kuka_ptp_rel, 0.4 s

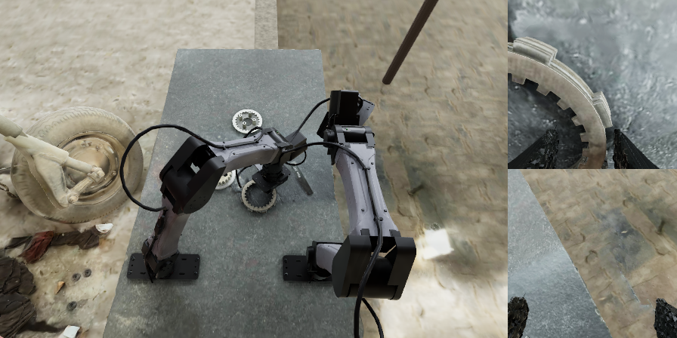R joints -1 71 61 -41 21 23, 331 -290 203, 58 -38 -72, -55 -84 0, 84. L joints -51 121 89 -59 0 -91, 248 -85 15, -2 1 -100, 63 -77 -2, 37. Camera -129 -41 842, 47 1 -88, 1 -100 0

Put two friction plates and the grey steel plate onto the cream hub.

R: GRIP(84.3)
L: PTP_REL {A1 -0.90, A2 -5.23, A3 -4.43, A4 0.36, A5 -3.14, A6 6.60}
L: GRIP(46.4)
